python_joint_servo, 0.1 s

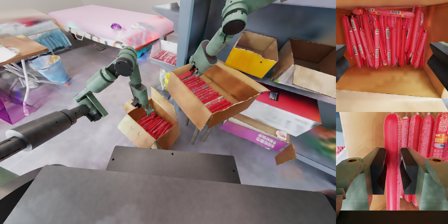R joints 45 87 -47 -82 108 37 147, 678 -82 521, 59 16 -79, -65 -48 -58, 14. L joints 26 86 -48 -97 -62 123 134, 513 182 346, 0 0 -100, 61 79 0, 75. Torso joints 0. Base. Head 5 52. Camera 108 5 876, 61 6 -79, 9 -100 0
right.servo_j([0.783, 1.524, -0.822, -1.434, 1.888, 0.638, 2.569])
right.gripper.move(0.014)
left.servo_j([0.449, 1.498, -0.841, -1.686, -1.085, 2.154, 2.335])
left.gripper.move(0.075)
torso.move(0.000)
base.move(0.000, 0.000, 0.000)
head.move(0.087, 0.906)

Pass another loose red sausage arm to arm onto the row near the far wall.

right.servo_j([0.778, 1.528, -0.828, -1.428, 1.882, 0.635, 2.580])
right.gripper.move(0.000)
left.servo_j([0.451, 1.500, -0.834, -1.682, -1.065, 2.136, 2.343])
left.gripper.move(0.071)
head.move(0.085, 0.904)
